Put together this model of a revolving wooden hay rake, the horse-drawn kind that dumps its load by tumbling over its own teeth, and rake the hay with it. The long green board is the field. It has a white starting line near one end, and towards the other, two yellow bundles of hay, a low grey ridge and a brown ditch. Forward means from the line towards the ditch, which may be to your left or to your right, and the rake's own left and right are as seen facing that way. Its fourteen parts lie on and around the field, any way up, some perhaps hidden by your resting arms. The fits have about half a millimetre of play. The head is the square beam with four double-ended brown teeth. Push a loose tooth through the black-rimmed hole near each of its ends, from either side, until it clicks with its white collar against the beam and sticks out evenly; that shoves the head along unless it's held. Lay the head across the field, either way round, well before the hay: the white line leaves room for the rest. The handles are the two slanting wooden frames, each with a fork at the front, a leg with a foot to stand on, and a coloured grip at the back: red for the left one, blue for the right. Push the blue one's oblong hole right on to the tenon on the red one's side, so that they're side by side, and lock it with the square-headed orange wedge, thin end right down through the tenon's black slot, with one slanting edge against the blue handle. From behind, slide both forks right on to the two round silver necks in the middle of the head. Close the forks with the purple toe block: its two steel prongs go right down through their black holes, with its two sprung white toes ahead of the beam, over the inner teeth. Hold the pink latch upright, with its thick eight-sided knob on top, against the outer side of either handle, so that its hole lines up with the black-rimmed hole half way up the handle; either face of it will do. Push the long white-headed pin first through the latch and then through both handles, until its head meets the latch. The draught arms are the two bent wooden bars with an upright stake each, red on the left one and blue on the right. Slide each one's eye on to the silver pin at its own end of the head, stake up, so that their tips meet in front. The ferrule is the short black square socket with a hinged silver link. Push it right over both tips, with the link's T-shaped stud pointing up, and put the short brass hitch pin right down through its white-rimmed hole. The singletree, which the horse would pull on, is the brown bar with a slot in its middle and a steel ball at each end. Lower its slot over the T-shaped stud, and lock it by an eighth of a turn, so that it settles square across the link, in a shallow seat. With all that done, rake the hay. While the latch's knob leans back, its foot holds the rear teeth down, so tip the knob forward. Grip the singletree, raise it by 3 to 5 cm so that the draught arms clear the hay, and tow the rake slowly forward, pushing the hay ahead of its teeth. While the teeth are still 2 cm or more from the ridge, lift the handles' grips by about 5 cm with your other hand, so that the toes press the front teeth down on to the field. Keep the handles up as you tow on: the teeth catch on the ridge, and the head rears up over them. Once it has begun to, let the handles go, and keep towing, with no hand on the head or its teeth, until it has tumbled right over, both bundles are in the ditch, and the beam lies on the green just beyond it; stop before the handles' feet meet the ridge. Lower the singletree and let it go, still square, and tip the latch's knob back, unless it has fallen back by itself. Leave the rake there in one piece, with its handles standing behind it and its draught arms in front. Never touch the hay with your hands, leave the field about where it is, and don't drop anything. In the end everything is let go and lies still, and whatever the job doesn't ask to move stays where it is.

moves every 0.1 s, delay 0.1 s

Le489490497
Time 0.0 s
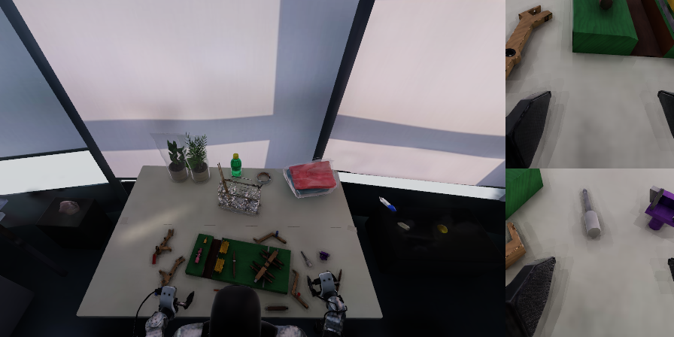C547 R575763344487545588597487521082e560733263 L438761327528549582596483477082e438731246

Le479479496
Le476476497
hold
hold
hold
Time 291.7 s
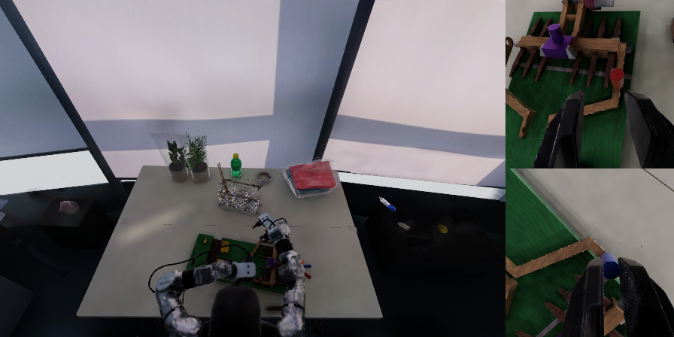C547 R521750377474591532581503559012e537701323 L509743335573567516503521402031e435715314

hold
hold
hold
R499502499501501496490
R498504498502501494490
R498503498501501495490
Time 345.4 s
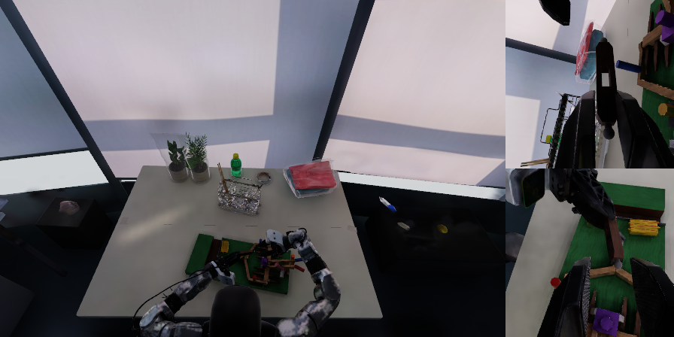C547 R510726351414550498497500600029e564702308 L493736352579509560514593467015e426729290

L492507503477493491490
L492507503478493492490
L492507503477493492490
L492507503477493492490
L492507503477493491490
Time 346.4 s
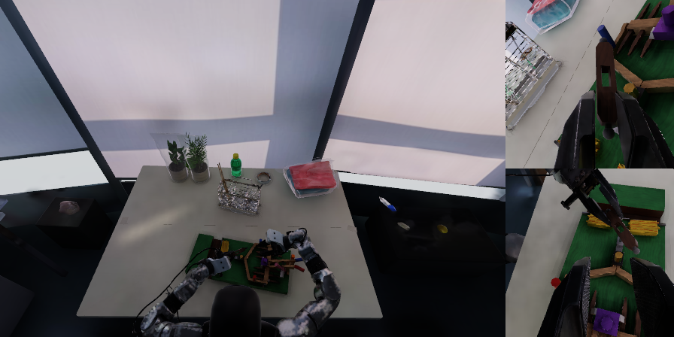C547 R510726351414550498497500600029e564702308 L487742355572533562542549424015e427730290

L493507502477493492490
L493507502478493491490
L493507502478494491490
Re501495499 L491508503477493492490
Re501494499 L493508502483495494490
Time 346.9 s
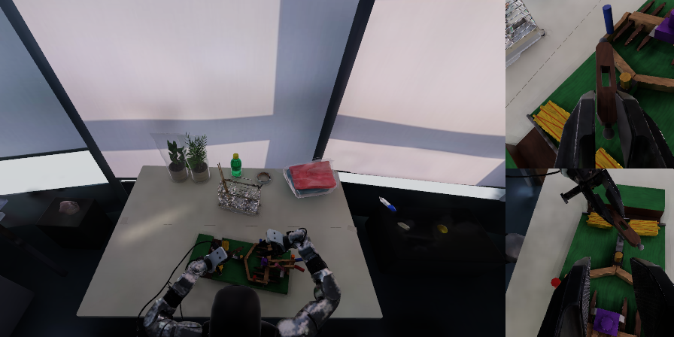C547 R510726351414550498497500600029e564702308 L484744357570544556554518418015e428730293

R499502499 L496509501488497496490
R499503499 L497510500492498497490
L498509500493498497490
L498508500494499497490
L499505500496499498490
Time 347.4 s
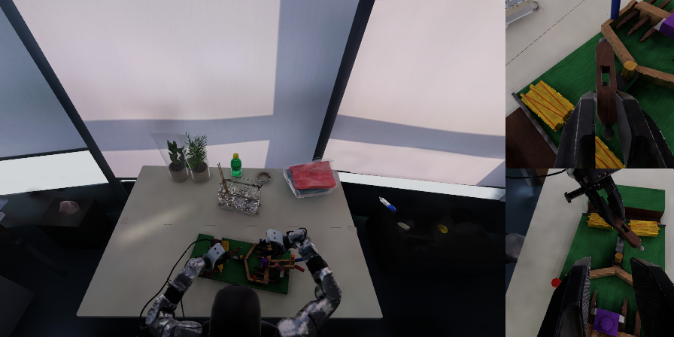C547 R510726351414550497497500600029e564701308 L482748357569549552559503419015e429730295

L499503500
hold
hold
hold
L501500501496500504490
L502500501493500508490
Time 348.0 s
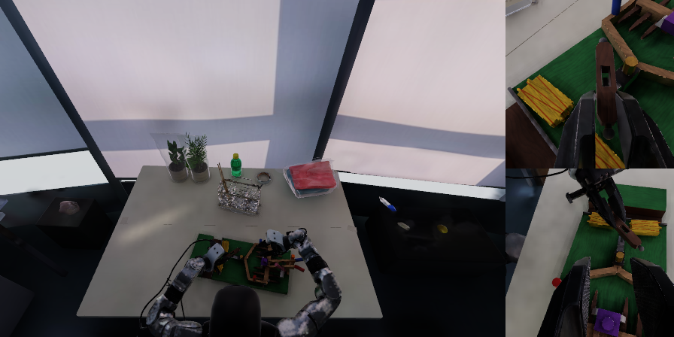C547 R510726351414550497497500600029e564701308 L482749357569550551559500420015e430730296

L503502501489500512490
L503506498488500513490
L502509497490500510490
L499512497493500506490
L498509497497500503490
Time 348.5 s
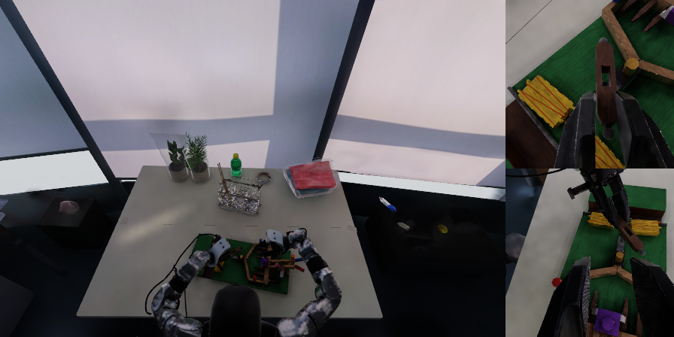C547 R510726351414550497497500600029e564701308 L483749358561565545559500419015e432726303

L498504498
L498503499505500495490
L498505498509500488490
L498505500511500486490
L500500503512501488490
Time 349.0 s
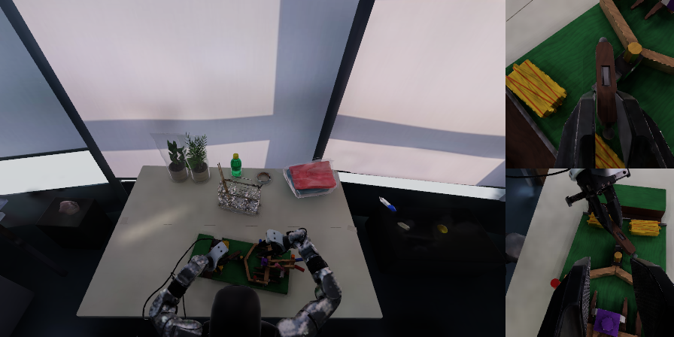C547 R510726351414550497497500600029e564701308 L483753356565560546560497420015e431729299

L500498504508501494490
L500500504505501497490
L500504502
L499507501
L500506500
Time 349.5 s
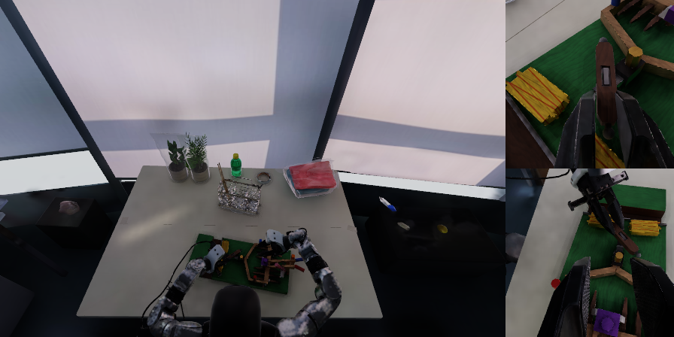C547 R510726351414550497497500600029e564701308 L483754357571549551559498419015e430731294

L500504499
L500503499
L500502499
L500502499
L500502499
hold
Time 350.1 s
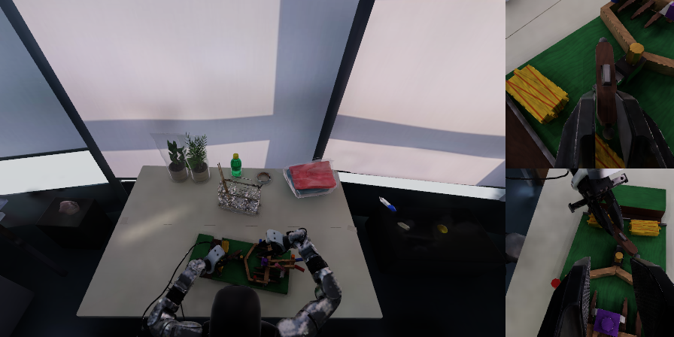C547 R510726351414550497497500600029e564701308 L483755357571550550559498419015e430732294

hold
hold
hold
L500502500
hold
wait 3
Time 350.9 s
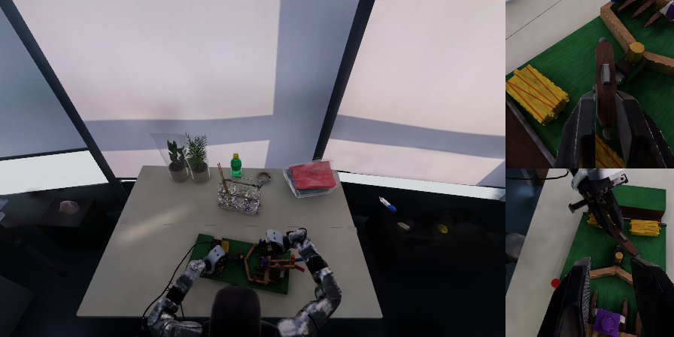C547 R510726351414550497497500600029e564701308 L483755357571549551559499419015e431732294

R510504500508500501500 L500501499499493500490
R520507500516500501500 L501500499499487500490
R526509500522499501500 L501499498498482500490
R524507500524499500500 L500500498498482500490
R524506498525499500500 L500500497499482500490
R525506497525500499500 L500500498499482500490
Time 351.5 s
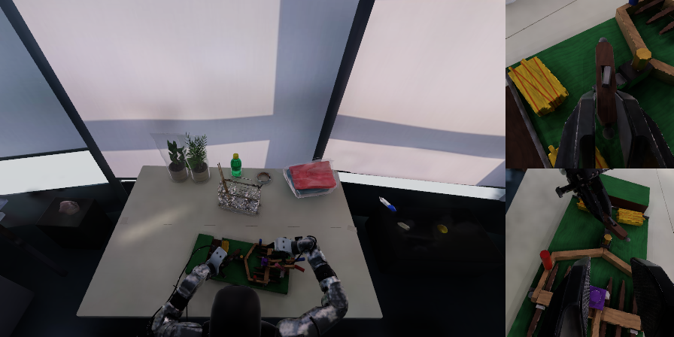C547 R519730351413549509498477597029e569703301 L483755357559550564574499432015e434736291

R524505495525500499500 L500500498499482500490
R524504494524500499500 L500500498499482500490
R525506492524501499500 L501500497499482500490
R525507490524501498500 L501500497499482500490
R525510487524501497500 L501500497500483501490
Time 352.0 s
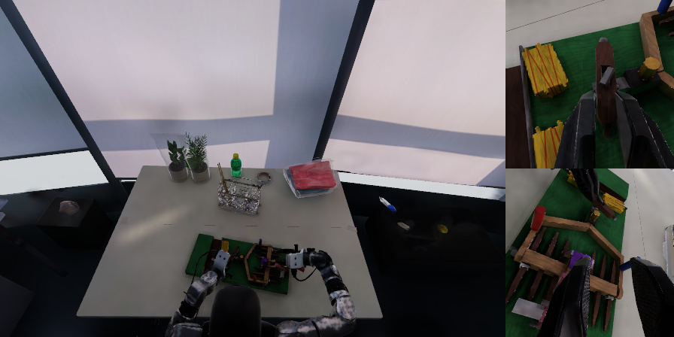C547 R529733348414543526498445584029e573705292 L484755357539550577590498456015e444742288

R524512486524502496500 L501500498500483501490
R523515484523503495500 L502500498500483501490
R523516482522504494500 L502500498500482501490
R524514481521505493505 L502500498500489501490
R526513482521506491505e503506472 L502501499501495502490
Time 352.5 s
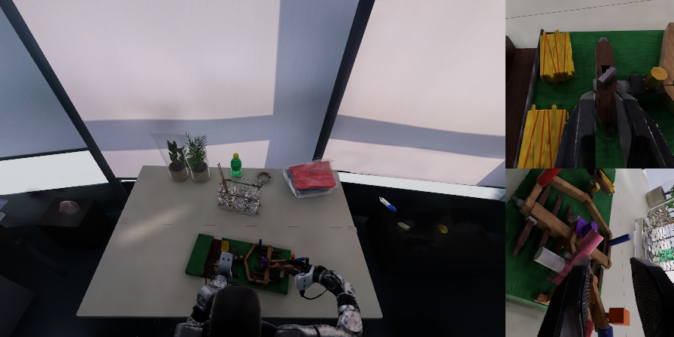C547 R539738342418536545499420561030e575706283 L484755357517551584598497481015e455746285

R527509484520507490500e502506471 L503500499
R526505489519507490500 L502500499
R518501494514505492500 L503500498
R517501497512505492500 L503500498
R517502497511506493500 L502500499
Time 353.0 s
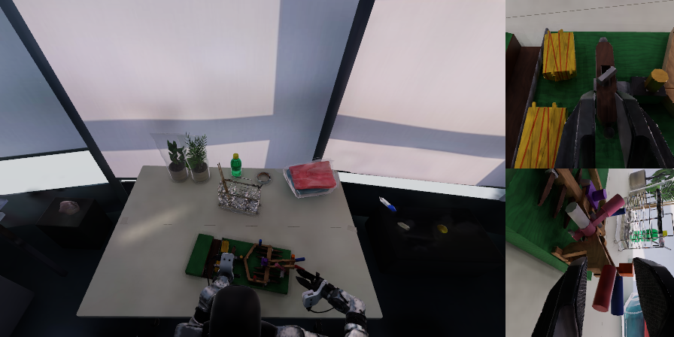C547 R549741337428531562494408538033e576708272 L484755357514550585599499484015e457746284

R517504496510506493500 L502500499
R512503497507505495500 L502500499
R510503499505504495500
R510503500505504496500
R511504500505505496500
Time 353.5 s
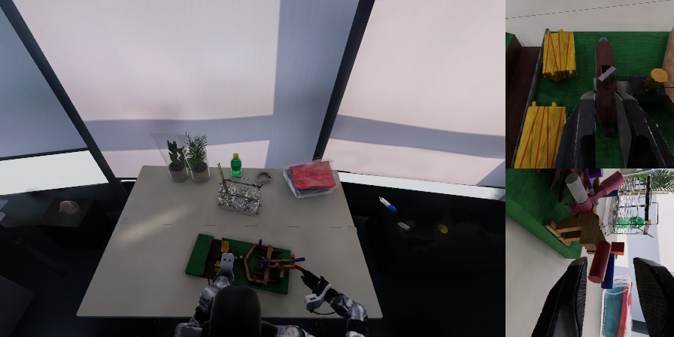C547 R554741337434526570489404526033e575710268 L484755356514550585599499484015e457746284

R511505500505505496500
R511505500505505495500
R507504499503503496500
R505505497500502498500
R503505496
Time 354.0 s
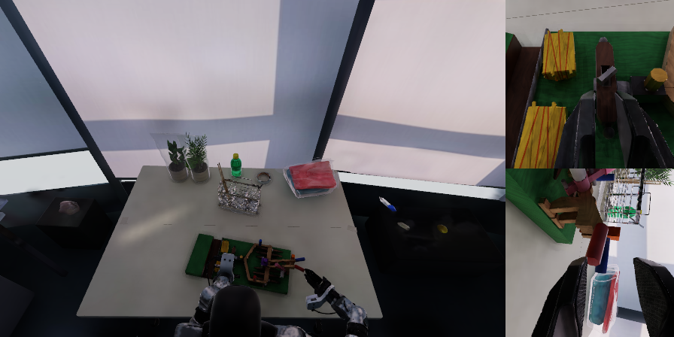C547 R557740338439522576486403517033e574712266 L484755356514550585599499484015e457746284

R502506496
R503506496
R503506496
R502505497
R501503498
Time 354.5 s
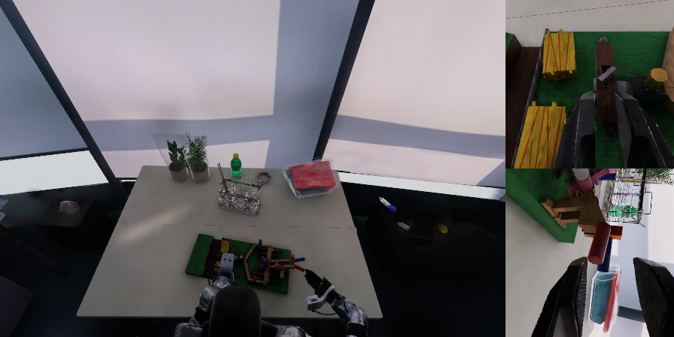C547 R558741338439523576486403518033e574712266 L484755356514550585599499484015e457746284

R500502499
hold
hold
hold
R493503508
R486506517
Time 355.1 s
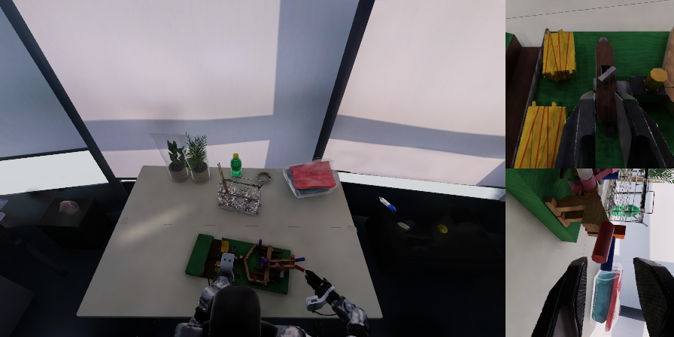C547 R558742337439524576485403519033e574712266 L484755356514550585599499484015e457746284

R481507524
R481508525
R488506515 L501495500
R495503507 L502489500
L502485500500501499490
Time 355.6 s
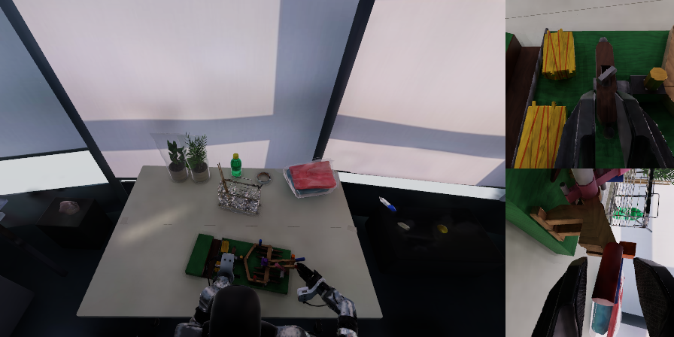C547 R551745346439524576485403519033e573717271 L484755356514551585599500484015e458746284

R500498502 L502481502
R500497502 L501481502502501497490
R500497502 L501482502
R498497502 L499482502
R495498502 L497482503
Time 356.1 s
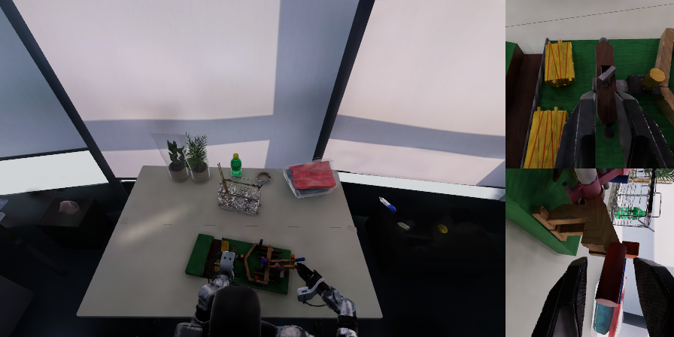C547 R551745346439524576485403520033e573717271 L484750356516551584598500482015e460745287

R491499502 L494484503
R487499502 L491487503
R485500501 L488491503
R484501501 L486493503e485498506
R483501502 L485494504e480498505
